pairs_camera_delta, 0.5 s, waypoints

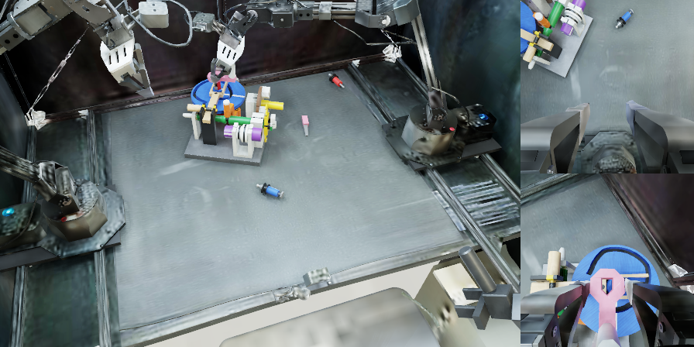R -121 -272 1176, -51 51 69, 18 -72 67, 39. L -224 -171 846, 38 54 75, 28 71 -65, 34. Camera 864, 0 -67 -74

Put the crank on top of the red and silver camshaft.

R: position x=+0 y=-4 z=+6 rotation rx=+0.5 ry=-0.1 rz=+1.1 grip=-39 | L: position x=+4 y=-1 z=+3 rotation rx=-0.3 ry=-0.9 rz=+0.0 grip=+1
